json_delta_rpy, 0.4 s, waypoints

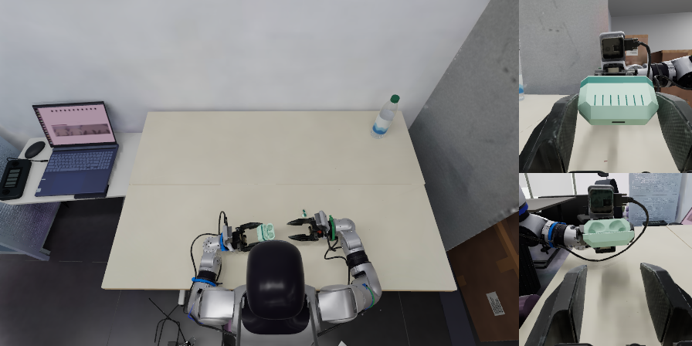R 237 -60 142, -7 100 3, 100 7 -3, 37. L 228 37 141, 12 -93 35, -99 -13 -1, 54. Camera -98 26 1049, 52 1 -85, 0 -100 -2

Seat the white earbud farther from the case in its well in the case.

{"right": {"position": {"x": -8.2, "y": -39.6, "z": 12.2}, "rotation": {"roll": -4.1, "pitch": -0.3, "yaw": -21.0}, "grip": 0.44}, "left": {"position": {"x": 5.2, "y": 9.5, "z": 55.0}, "rotation": {"roll": -2.8, "pitch": 0.4, "yaw": -11.8}, "grip": 0.47}}
